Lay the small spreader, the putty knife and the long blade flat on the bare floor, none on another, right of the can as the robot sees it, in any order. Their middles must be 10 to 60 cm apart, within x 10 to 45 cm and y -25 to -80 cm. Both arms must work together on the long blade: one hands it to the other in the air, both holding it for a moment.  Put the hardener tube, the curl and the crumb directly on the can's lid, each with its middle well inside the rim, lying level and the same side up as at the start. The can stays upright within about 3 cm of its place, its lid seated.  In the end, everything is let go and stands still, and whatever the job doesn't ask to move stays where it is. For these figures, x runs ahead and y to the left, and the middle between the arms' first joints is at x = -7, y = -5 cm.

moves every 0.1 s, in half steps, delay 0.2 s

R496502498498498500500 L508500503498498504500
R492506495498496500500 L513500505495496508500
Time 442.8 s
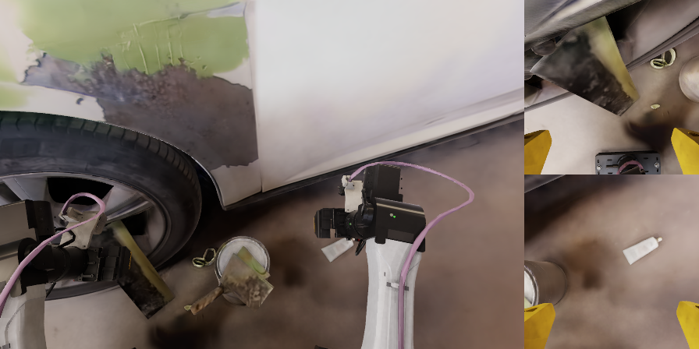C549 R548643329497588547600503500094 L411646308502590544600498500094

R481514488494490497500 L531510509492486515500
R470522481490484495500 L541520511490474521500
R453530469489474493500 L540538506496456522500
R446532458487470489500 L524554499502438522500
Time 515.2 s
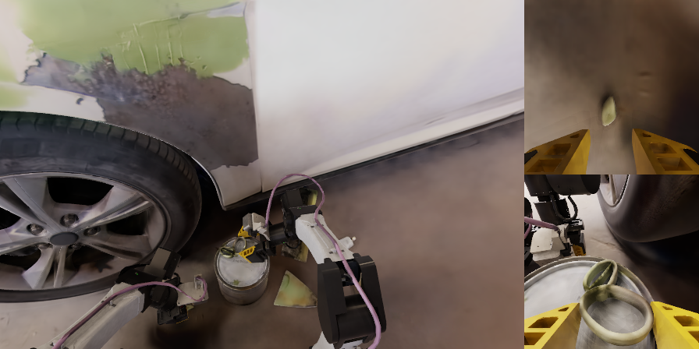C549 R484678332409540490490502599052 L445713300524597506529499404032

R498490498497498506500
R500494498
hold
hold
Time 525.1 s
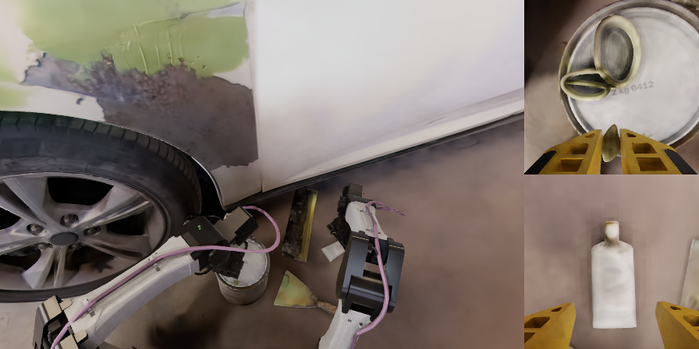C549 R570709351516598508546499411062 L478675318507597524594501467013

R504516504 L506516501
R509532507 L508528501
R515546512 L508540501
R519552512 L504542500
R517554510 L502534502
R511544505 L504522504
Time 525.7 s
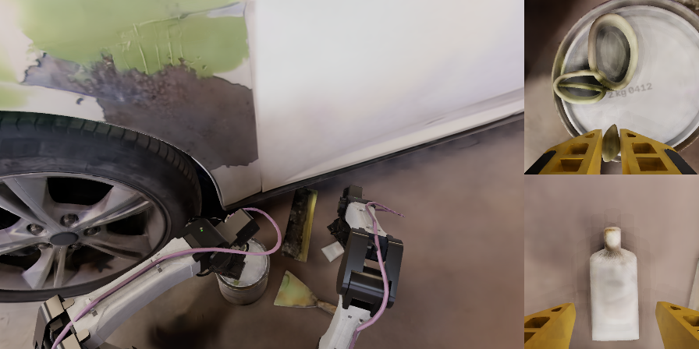C549 R572714352516598507545499411062 L479678318507597524594501466013

R506534503 L502518502
R500522500 L500518500
R498516498 L498518500
R497514494 L498518498498500502514
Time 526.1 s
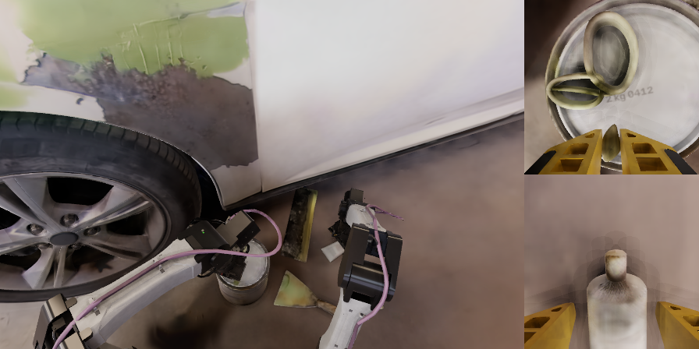C549 R574718354517598508546500411062 L479679318508597525594501466013

R497514492 L498514498498500502509
R495514489 L500510500498500502505
R495514489 L500504502
R497510492 L500504500
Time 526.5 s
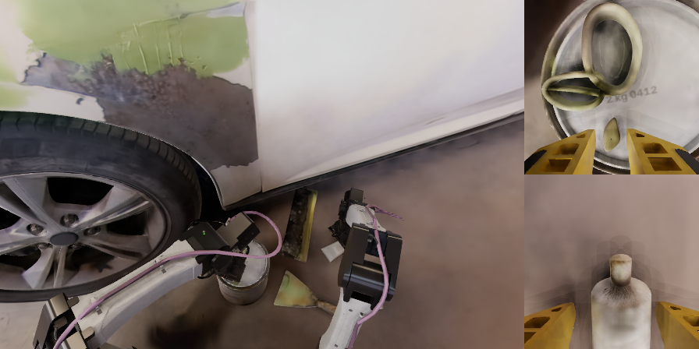C549 R574719354517598509546500411062 L479680318508597524594501466022

R498506498 L500504500
R498504498 L500504500
R498504498500500500463 L500504500
R498504498500500500463
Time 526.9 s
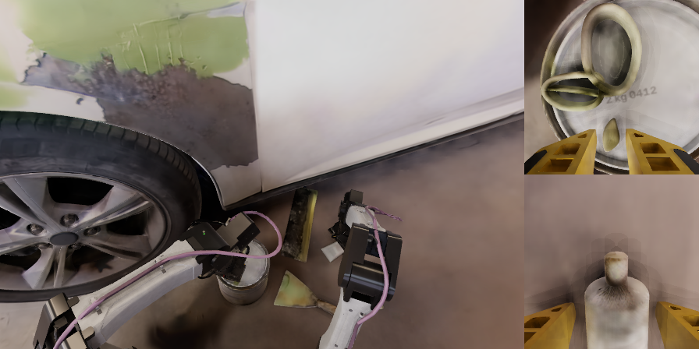C549 R574719353516598508546500411061 L479680318508597524594501466022

R496504496498502502480
R496504496498502502489
R496504496498502502489
R496504496498500502489
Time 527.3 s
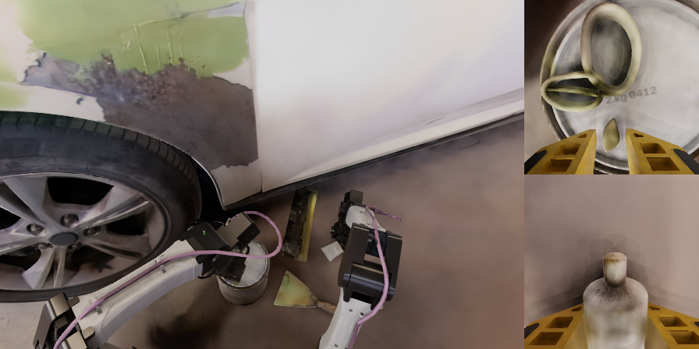C549 R574719354516598509546500411035 L479681318507597524594501466022

R496504496 L500486500
R496504496 L500472500
R497492494 L489444495504500496500
R495480493 L479422488507500493500
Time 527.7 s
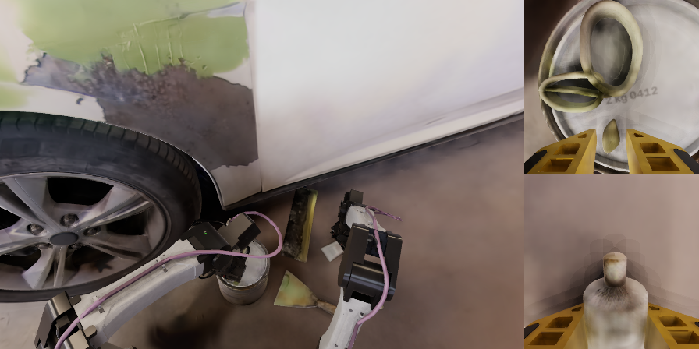C549 R574719354516598509546500411035 L479680318507597523594501466022

R493478493 L474426483507500493500
R483450492 L460430476511500489500
R473422487500498500490 L449440470515502488500
R469406485 L445454470515500488500
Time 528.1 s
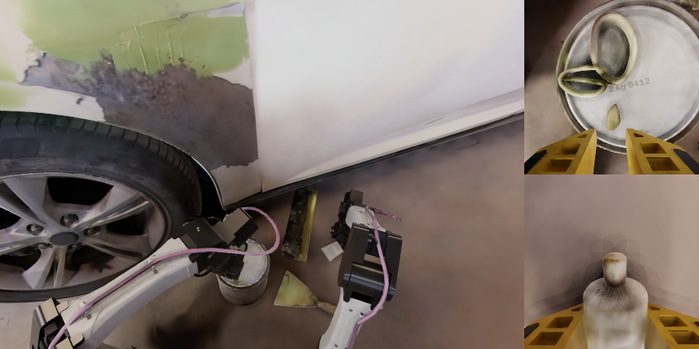C549 R574719353516598508546499411035 L478672316510596526594499466022

R455392491506494499490 L445464470513502489500
R446390498512490497490 L450468474513502489500
R436394495513488495490 L452472475513502489500
R448412496510490497490 L462476480511504491500
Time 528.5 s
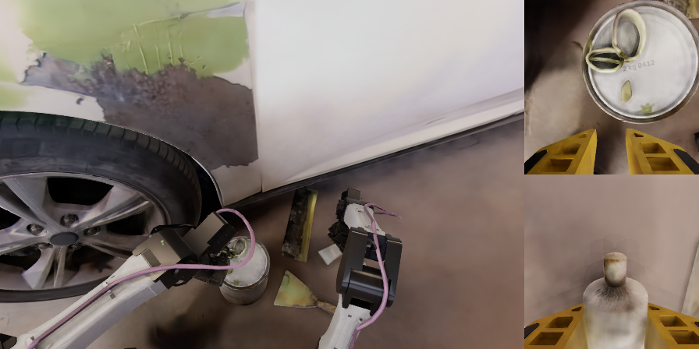C549 R568712348514599503549495413035 L470666312516593532594495467022

R447418488508490497490 L464474480511504491500
R446420482506490497490 L464476480513504491500
R438414479508488497490 L456476475513504491500
R449420484510490497490 L464478478511504493500
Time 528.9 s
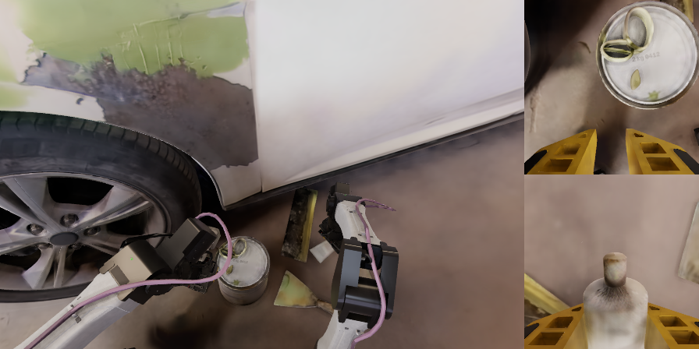C549 R559704346514599504554496416035 L465663309520591537594493467022

R452418483510490497490 L468476480511504493540
R448420480508490497490 L472482483509504493540
R438414477508488497490 L466484480509504493530
R447418486512490497490 L472484483509504495509
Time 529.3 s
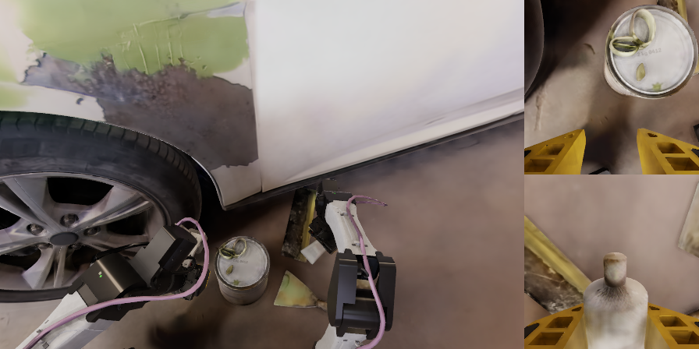C549 R549696342513599505561495421035 L459659306524588541594490467061

R451412487514490498490 L476484483509504495500
R449412484514490498490 L478486483509504495500
R449414484512490497490 L477490485509504495500
R440414481512488497490 L481488486508504497500
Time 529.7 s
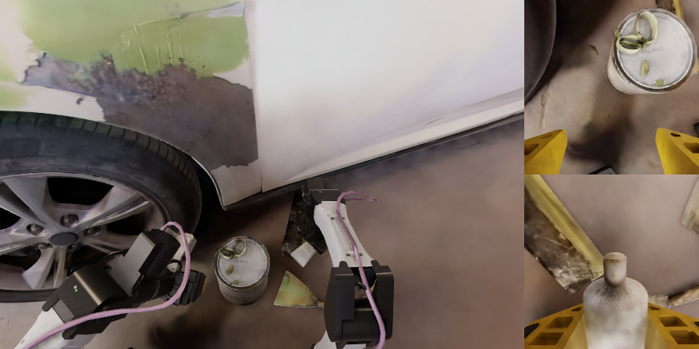C549 R540689339513599506567496426035 L455657304527586545594488467070

R440414479512488497490 L485490488506504497500
R436416475512486497490 L491494493504504498500
R433416473512486497490 L494494497
R433420469512486499490 L496496498504504498500
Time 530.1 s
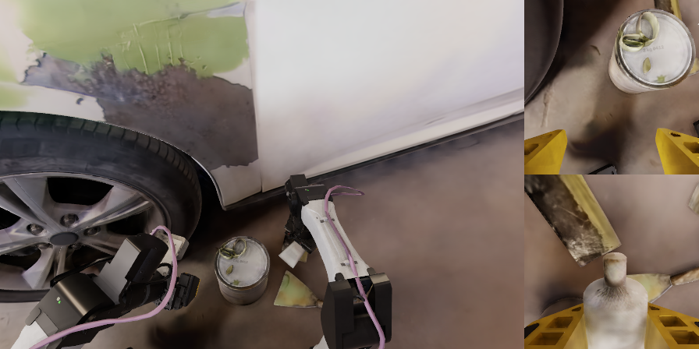C549 R528682336512599507574496433035 L453656302528584546593487467070

R431424468512488499490 L498494498504504498500
R431430466514488500490 L496494498504504498500
R429434466514488500490 L498494498506504499500
R429444466514488502490 L498496498
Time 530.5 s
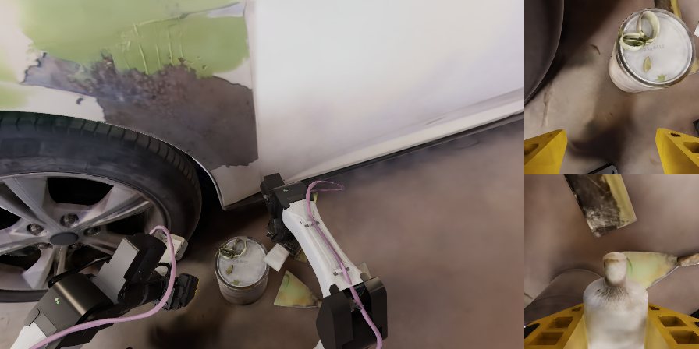C549 R517677332512599508580496440035 L453656302528584546593487466070

R431450470514490502490
R456458481512496501490
R461470486512496501490 L502498504
R467482490510498501490 L502498504
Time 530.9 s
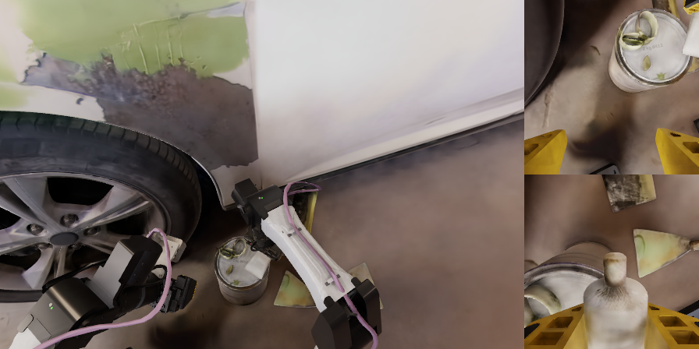C549 R502672326510599511586497449035 L452656301529583547593487465070

R465488492510496499490 L502498504
R468488495508496501490
R480494500510498501490
R491498505510502501490
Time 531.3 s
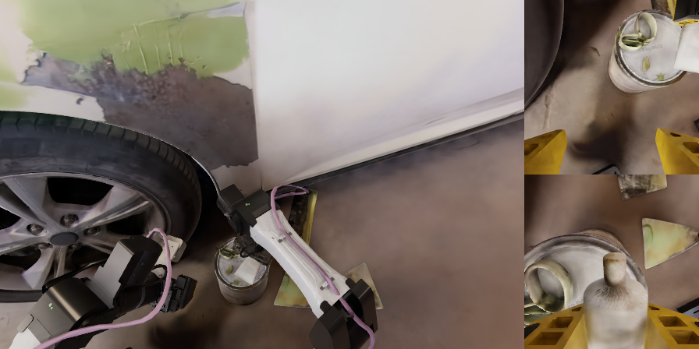C549 R497673323510599511587496451035 L452655302530583547592487464070

R495502506510502501490
R495502506510500501490
R495500506510500501490
R493498507512500501490
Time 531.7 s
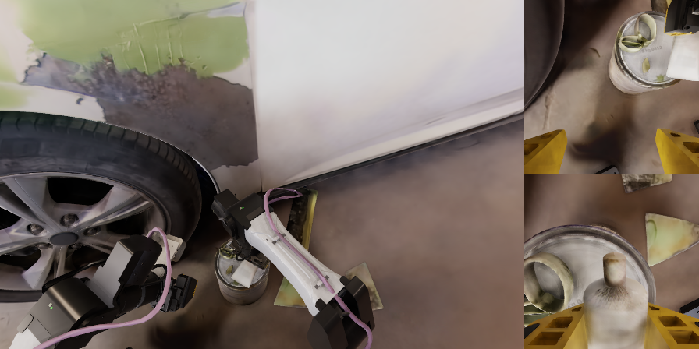C549 R496676322511599510587495451035 L452655302530583548593487464070

R493498507512500503490
R495492508512500503490
R497486508512500503490
R497480508512500503490
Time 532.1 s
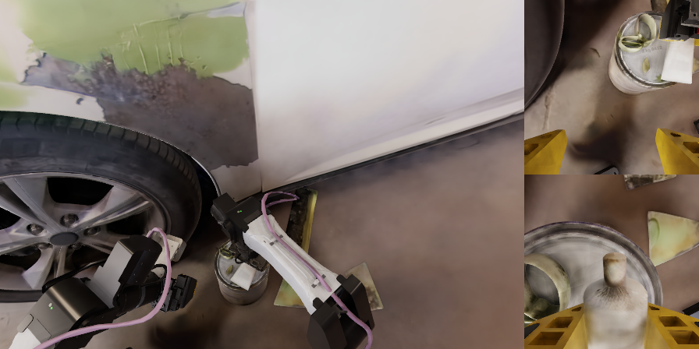C549 R496679322511599510587495451035 L452655302530583548593487464070

R497478506512500503490
R500478504510500501490
R500478504510500501490
R502480504510500501490
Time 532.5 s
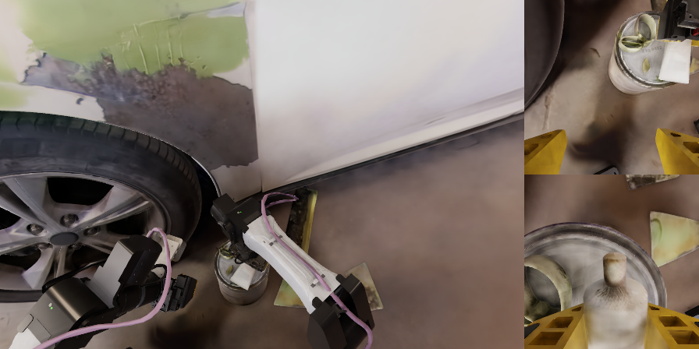C549 R495679323511599511587496451035 L452655302530583548593487464070

R502480504508500503490
R502482504508500503490
R500488504
R498494504
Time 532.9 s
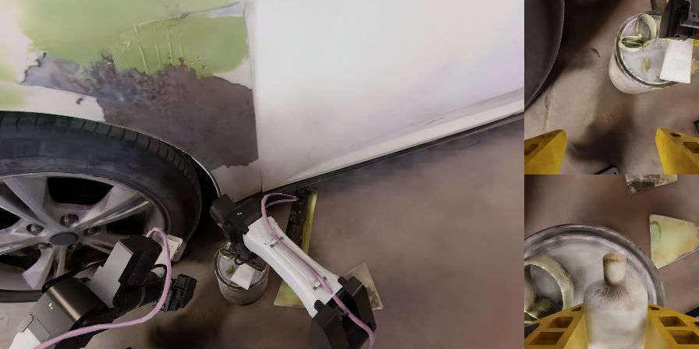C549 R495678323511598514587497451035 L452655302530583548593487464070

R496498504
R496498504
R496498504
hold
hold
